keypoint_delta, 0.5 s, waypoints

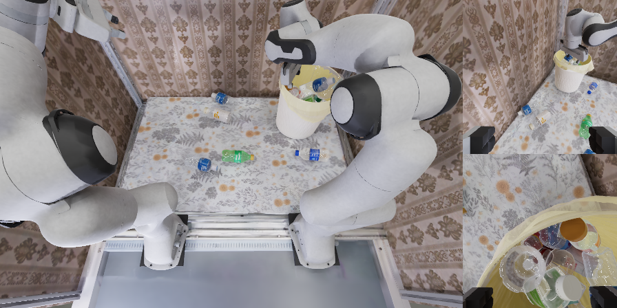R 251 626 721, 23 97 -12, 48 0 88, 76. L -351 352 646, 66 66 34, 47 -1 -88, 77. Camera 952, -2 87 49, 100 3 0

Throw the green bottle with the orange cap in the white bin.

R494480494498500496502500504 L499501500503499496499499505
